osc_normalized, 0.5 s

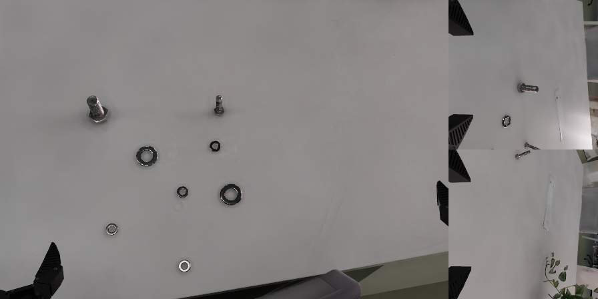R 378 -333 156, 80 22 -56, 27 -96 0, 108. L 396 319 110, 78 -27 -57, -32 -95 2, 103. Camera 158 59 1033, 33 -6 -94, -17 -98 0

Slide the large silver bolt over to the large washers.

[0.000, 0.000, 0.000, 0.000, 0.000, 0.000, -1.00, 0.370, -0.202, -0.129, -0.059, -0.162, -0.103, -0.65]
